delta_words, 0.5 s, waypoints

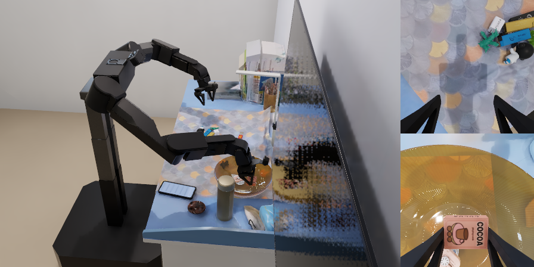R 229 1155 1322, 32 94 -9, -24 -2 -97, 53. L 44 1088 1913, 25 93 -27, -72 0 -69, 68. Camera 1217, 0 56 83, 100 0 0

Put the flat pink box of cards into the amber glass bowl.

R right 1 down 30 away 5 tipaway 1 cw 1 tipleft 1 close 41 L tipaway 0 open 1
